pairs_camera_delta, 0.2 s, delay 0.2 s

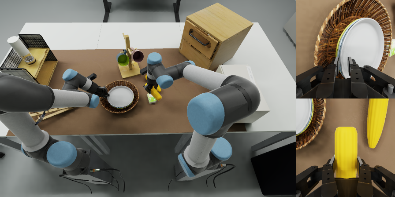R 30 -59 1089, -1 53 85, 80 -50 32, 39. L -293 -20 1123, 54 39 74, 84 -37 -41, 18. Camera 1022, 1 -52 -85

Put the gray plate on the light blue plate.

R: position x=+0 y=+0 z=+0 grip=-39 | L: position x=-21 y=-10 z=-20 rotation rx=+0.4 ry=+0.0 rz=+0.0 grip=+8
